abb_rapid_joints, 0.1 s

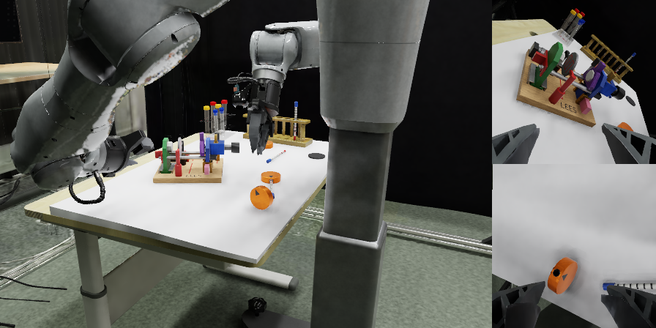R joints -97 -41 64 -120 120 58 -51, 223 -98 114, -6 50 -87, 12 -86 -50, 50. L joints 44 -52 -7 -51 -73 4 -62, 428 66 116, 8 -95 -30, -77 -25 59, 49. Camera -139 736 389, 41 -85 -32, -90 -43 0
T_ROB_R: MoveAbsJ [-96.6,-41.1,63.6,-120.1,120.4,57.8,-51.1], vmax, fine, tool0;
T_ROB_R: g_MoveTo 49.8;
T_ROB_L: MoveAbsJ [43.9,-52.5,-7.4,-51.1,-72.7,3.7,-62.2], vmax, fine, tool0;
T_ROB_L: g_MoveTo 49.1;

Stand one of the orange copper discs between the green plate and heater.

T_ROB_R: MoveAbsJ [-84.0,-37.7,49.0,-117.0,113.2,59.5,-40.6], vmax, fine, tool0;
T_ROB_R: g_MoveTo 50.4;
T_ROB_L: g_MoveTo 50.3;
